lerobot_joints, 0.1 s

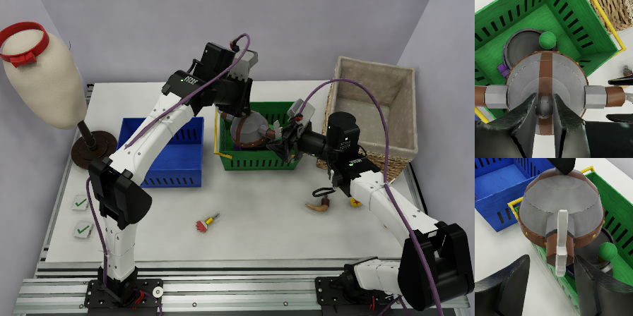R joints 16 73 47 10 -38 -12, 344 -99 229, 55 81 -21, 83 -56 4, 43. L joints -34 117 127 -52 12 -8, 415 -23 265, 50 -57 -66, -59 -78 22, 15. Camera -162 3 941, 53 0 -85, -1 -100 0
{"right_j1.pos": 15.8, "right_j2.pos": 73.3, "right_j3.pos": 47.3, "right_j4.pos": 10.1, "right_j5.pos": -38.0, "right_j6.pos": -12.2, "right_grip.pos": 45, "left_j1.pos": -34.4, "left_j2.pos": 116.9, "left_j3.pos": 127.0, "left_j4.pos": -51.7, "left_j5.pos": 11.5, "left_j6.pos": -7.8, "left_grip.pos": 16}

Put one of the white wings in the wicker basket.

{"right_j1.pos": 16.0, "right_j2.pos": 73.5, "right_j3.pos": 47.5, "right_j4.pos": 13.0, "right_j5.pos": -36.2, "right_j6.pos": -10.3, "right_grip.pos": 46, "left_j1.pos": -34.4, "left_j2.pos": 116.9, "left_j3.pos": 127.0, "left_j4.pos": -51.7, "left_j5.pos": 11.5, "left_j6.pos": -7.8, "left_grip.pos": 0}
